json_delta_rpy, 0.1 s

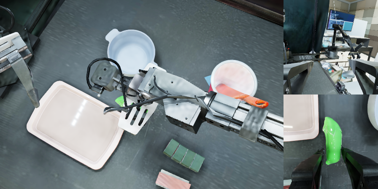R 28 52 47, 1 14 -99, 100 -2 0, 29. L -113 194 295, -46 -89 7, -88 46 13, 61. Camera -109 -23 721, 24 12 -96, 43 -90 -1

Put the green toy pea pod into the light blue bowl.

{"right": {"position": {"x": 19.0, "y": 12.3, "z": 10.4}, "rotation": {"roll": 0.1, "pitch": 0.0, "yaw": 0.0}, "grip": 0.36}}
